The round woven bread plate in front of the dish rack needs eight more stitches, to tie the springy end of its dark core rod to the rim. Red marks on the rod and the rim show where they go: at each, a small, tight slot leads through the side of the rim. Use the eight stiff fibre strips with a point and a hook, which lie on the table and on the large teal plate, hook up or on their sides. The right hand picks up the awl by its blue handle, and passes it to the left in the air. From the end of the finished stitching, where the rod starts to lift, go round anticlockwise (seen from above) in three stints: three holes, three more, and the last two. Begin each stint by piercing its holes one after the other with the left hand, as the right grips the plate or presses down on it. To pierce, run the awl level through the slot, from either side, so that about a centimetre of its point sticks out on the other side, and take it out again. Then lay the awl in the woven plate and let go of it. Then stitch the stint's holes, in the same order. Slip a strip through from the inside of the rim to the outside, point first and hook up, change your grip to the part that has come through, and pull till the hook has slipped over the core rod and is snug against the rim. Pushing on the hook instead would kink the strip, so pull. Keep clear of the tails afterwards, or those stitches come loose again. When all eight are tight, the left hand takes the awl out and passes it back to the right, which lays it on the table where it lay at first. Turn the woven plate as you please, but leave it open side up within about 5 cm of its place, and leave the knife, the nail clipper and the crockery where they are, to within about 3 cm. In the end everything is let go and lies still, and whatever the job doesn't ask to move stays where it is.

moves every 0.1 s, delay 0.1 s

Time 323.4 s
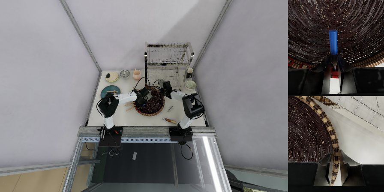C560 R539733391476573564591494540014 L487736356522596515558499419013

R504514489494501499490 L511498509504500496490
R504514489494501499490 L513497511505500495490
R504514489494501498490 L515496513506500494490
R504514489494501498490 L517495514506500493490
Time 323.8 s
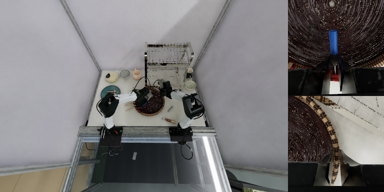C560 R539733391476573564591494540014 L490736358527595518558499419013

R504514489494501498490 L518494515506500493490
R504514489494501499490 L518496514505500494490
R504514489494501499490 L517497513503500496490
R504514489494501498490 L515498512502500497490
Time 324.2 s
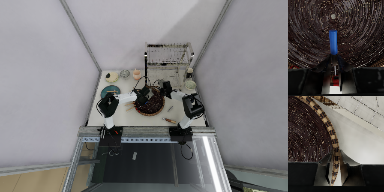C560 R539733391476573564591494540014 L494735361531592522558500419013

R504514489494501498490 L514498511
R504514489494501498490 L514500506501493499490
R504514489494501499490 L513502501500486500490
R504514489494501499490 L512503497500481500490
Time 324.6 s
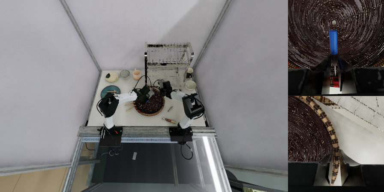C560 R539733391476573564591494540014 L495733362533591524560499420013

R504514489494501498490 L511502496500480501490
R504514489494501498490 L509502498500484501490
R504514489494501498490 L505502499500488502490
R504514489494501499490 L501503499500492503490
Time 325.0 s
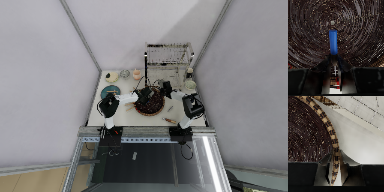C560 R539733391476573564591494540014 L498733360530591528573497431013

R504514489494501499490 L499503496500494504490
R504514489494501498490 L498503496500496504490
R504514489494501498490 L498503496500497504490
R504514489494501498490 L498503497501498504490
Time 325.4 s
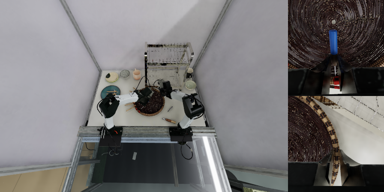C560 R539733391476573564591494540014 L497733360528591529576497435013

R504514489494501499490 L498503498501499504490
R504514489494501499490 L498503498501499504490
R504514489494501498490 L498502498501500503490
R504514489494501498490 L498502498501500503490
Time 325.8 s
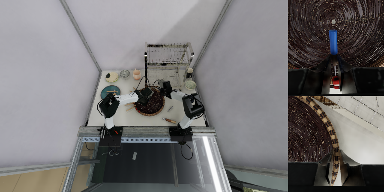C560 R539733391476573564591494540014 L497733359528591529576498436013

R504514489494501498490 L498502498500500503490
R504514489494501498490 L498502499
R504514489494501499490 L498502500
R504514489494501499490
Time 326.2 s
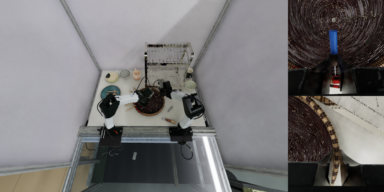C560 R539733391476573564591494540014 L496733359526592530576500435013

R504514489494501499490 L501501501
R504514489494501498490 L502501502
R504514489494501498490 L502501502
R504514489494501498490 L502501501
R504514489494501498490 L502501501
R504514489494501499490 L502500501
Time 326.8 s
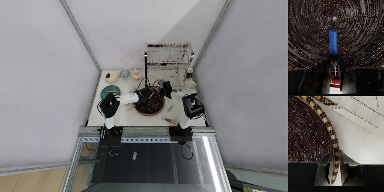C560 R539733391476573564591494540014 L496734359525592529576500435013

R504514489494501499490 L502499501
R504514489494501499490 L502499501
R504514489494501498490
R504514489494501498490
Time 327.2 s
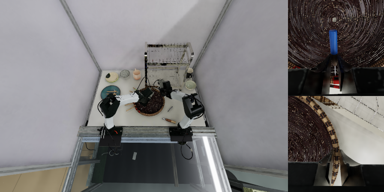C560 R539733391476573564591494540014 L497734359525592530576500435013

R504514489494501498490
R504514489494501498490
R504514489494501499490 L499501497
R504514489494501499490 L498501494499499501490
R504514489494501499490 L497502493498499502490
R504514489494501498490 L496502492497500502490
R504514489494501498490 L494503492497500502490
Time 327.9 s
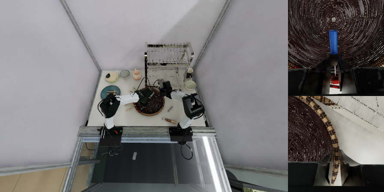C560 R539733391476573564591494540014 L497734358525592529577500436013

R504514489494501498490 L494503493497500502490
R504514489494501498490 L495503494
R504514489494501499490 L496503494
R504514489494501499490 L496503495
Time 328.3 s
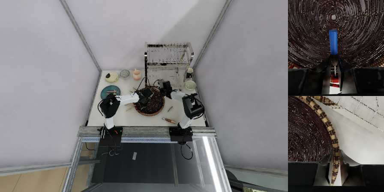C560 R539733391476573564591494540014 L496734358524593528577500436013

R504514489494501499490 L497502495
R504514489494501498490 L497502495
R504514489494501498490 L497502495
R504514489494501498490 L497502496
R504514489494501498490 L498502496
R504514489494501499490 L498502497
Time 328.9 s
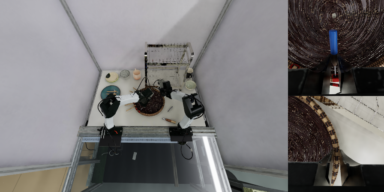C560 R539733391476573564591494540014 L496734357523593528577500436013

R504514489494501499490 L499502497
R504514489494501499490 L499502498
R504514489494501498490 L498502498
R504514489494501498490 L498501498
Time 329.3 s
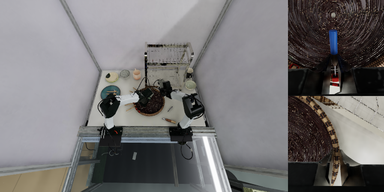C560 R539733391476573564591494540014 L496734357523593527577499436013

R504514489494501498490 L498501498
R504514489494501498490 L498501499
R504514489494501499490
R504514489494501499490
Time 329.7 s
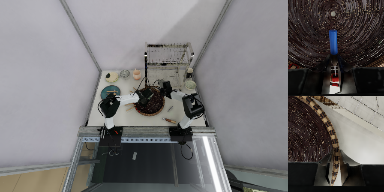C560 R539733391476573564591494540014 L495735357523594527577499436013

R504514489494501498490
R504514489494501498490
R504514489494501498490 L499500499
R504514489494501499490 L499500497500500501490
R504514489494501499490 L498500496
R504514489494501498490 L499499496499500501490
R504514489494501498490 L497500495498500501490
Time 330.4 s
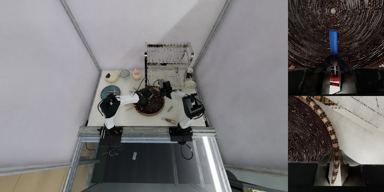C560 R539733391476573564591494540014 L494736355522594526577500436013

R504514489494501498490 L495500493498500502490
R504514489494501499490 L496500494
R504514489494501499490 L495500493497500502490
R504514489494501498490 L494500491497500502490
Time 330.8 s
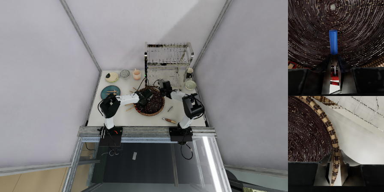C560 R539733391476573564591494540014 L493736354520595524577500436013

R504514489494501498490 L493500490496500503490
R504514489494501498490 L492501489496500503490
R504514489494501498490 L490501487495500504490
R504514489494501499490 L491501488496500504490
R504514489494501499490 L492500489496500503490
R504514489494501499490 L494500491497500503490
R504514489494501498490 L495499493
R504514489494501498490 L496499494
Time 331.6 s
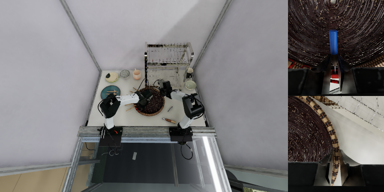C560 R539733391476573564591494541014 L492737353518596522577500436013

R504514489494501498490 L496499494
R504514489494501498490 L496498495
R504514489494501498490 L498498497
R504514489494501499490 L501497501
R504514489494501499490 L503497503
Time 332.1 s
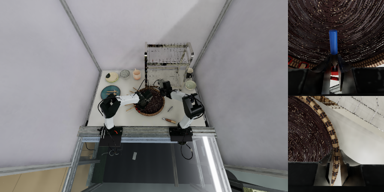C560 R539733391476573564591494541014 L490737350515597519577501436013

R504514489494501499490 L503497503
R504514489494501498490 L503497504
R504514489494501498490 L503497503
R504514489494501498490 L503498503
R504514489494501498490 L503498503
R504514489494501499490 L503499503
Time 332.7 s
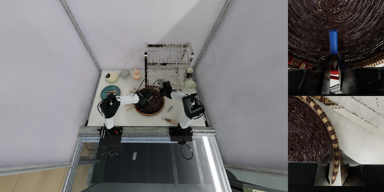C560 R539733391476573564591494541014 L490736350515597519577500436013

R504514489494501499490 L503499503
R504514489494501498490 L503499503
R504514489494501498490 L503499502
R504514489494501498490 L503499502
R504514489494501499490 L503499502
R504514489494501499490 L502500502
R504514489494501498490 L502500502
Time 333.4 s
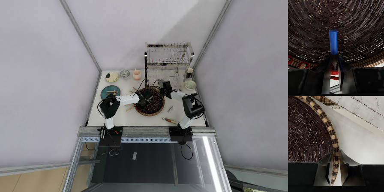C560 R539733391476573564591494541014 L491736351516597520577500436013

R504514489494501498490
R504514489494501498490
R504514489494501498490
R504514489494501499490
R504514489494501499490 L502500502501500499490
R504514489494501499490 L504499505502500498490
R504514489494501498490 L507498509504500497490
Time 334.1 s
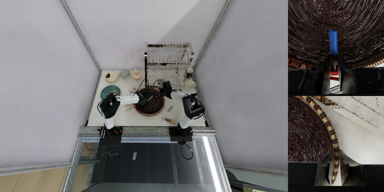C560 R539733391476573564591494541014 L492736351518596521577500436013

R504514489494501498490 L508498511505500497490
R504514489494501498490 L510497514506501496490
R504514489494501498490 L511496516506500496490
R504514489494501499490 L511496517507500496490
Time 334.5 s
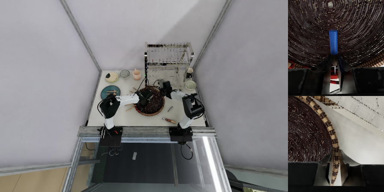C560 R539733391476573564591494541014 L495736354522594525576499436013

R504514489494501499490 L511495518508500496490
R504514489494501499490 L511496519506500497490
R504514489494501498490 L510497519505500498490
R504514489494501498490 L506498516503500500490
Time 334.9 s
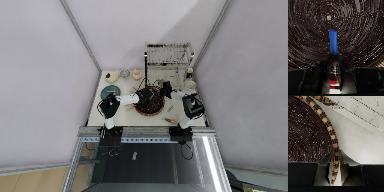C560 R539733391476573564591494541014 L499734357528592529576498435013

R504514489494501498490 L504500515
R504514489494501498490 L506508510498496505490
R504514489494501499490 L510516506495492507490
R504514489494501499490 L511521502493489509490
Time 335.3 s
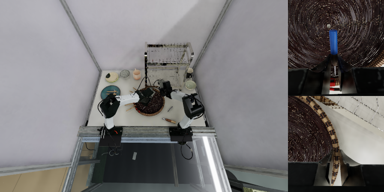C560 R539733391476573564591494541014 L503732361530590531577496437013

R504514489494501499490 L506523496492488510490
R504514489494501498490 L500520493492489511490
R504514489494501498490 L497518494494492510490
R504514489494501498490 L494517497496494509490
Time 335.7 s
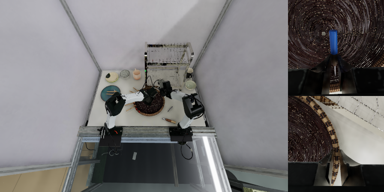C560 R539733391476573564591494541014 L507736360525593528582495443013

R504514489494501498490 L491516497497495508490
R504514489494501499490 L490517498498497508490
R504514489494501499490 L491518498498498507490
R504514489494501499490 L491520499498498508490
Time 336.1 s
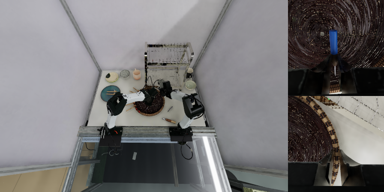C560 R539733391476573564591494541014 L507737360523593528584495446013

R504514489494501498490 L491523499498499507490
R504514489494501498490 L491521499499499507490
R504514489494501498490 L492518499499499507490
R504514489494501498490 L491516499499499507490
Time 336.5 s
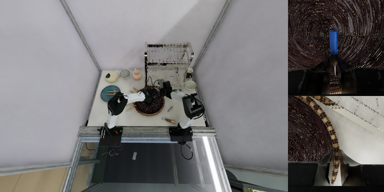C560 R539733391476573564591494541014 L508739360522594527584495446013

R504514489494501499490 L490517498499499507490
R504514489494501499490 L490517498499499507490
R504514489494501499490 L490517498499499507490
R504514489494501498490 L490515498498499507490
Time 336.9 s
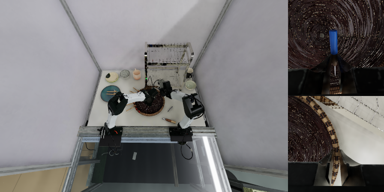C560 R539733391476573564591494541014 L507740360521594528585497447013

R504514489494501498490 L492510498499499505490
R504514489494501498490 L494504498499499503490
R504514489494501498490 L495503498
R504514489494501499490 L495503498
